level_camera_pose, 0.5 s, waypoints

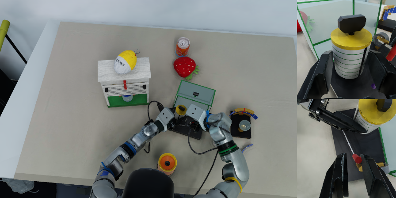R 183 987 366, -43 87 26, 50 -2 87, 23. L 135 1001 420, 78 21 58, 60 -1 -80, 46. Camera 1058, 1 90 44, 100 -1 0
R546747341457587526550498587023 L534750355578521558560499420046

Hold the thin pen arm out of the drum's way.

R546747341457587526550498587024 L533753355578523558560500420000
